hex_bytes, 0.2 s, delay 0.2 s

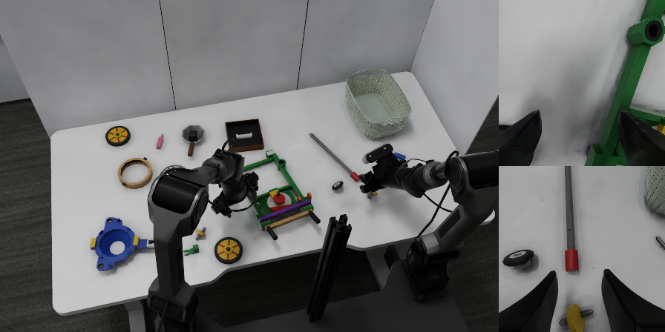R 332 1165 810, -32 73 60, 83 -9 54, 39. L -30 1169 715, 8 99 11, 74 -13 66, 68. Camera 1231, 0 81 58, 100 0 0

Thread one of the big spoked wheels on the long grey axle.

8078038007FC7F57F39A27DA7357F97C16BC6C320D
